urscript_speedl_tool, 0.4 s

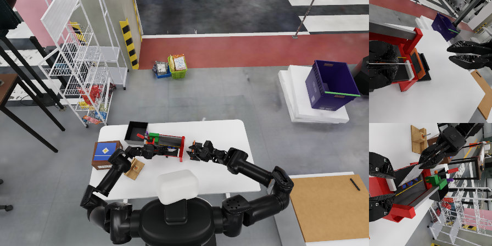R 29 1218 581, -77 47 44, 50 0 87, 27. L -122 1255 592, 81 53 26, -11 57 -81, 2. Camera 1424, 0 84 55, 100 0 0

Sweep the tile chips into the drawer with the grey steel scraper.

speedl(in_tool([0.000, 0.000, 0.000, 0.00, 0.00, 0.00]), a=5) # right
rq_move(178) # right
speedl(in_tool([-0.031, -0.062, 0.024, 0.00, 0.00, 0.00]), a=5) # left
rq_move(255) # left
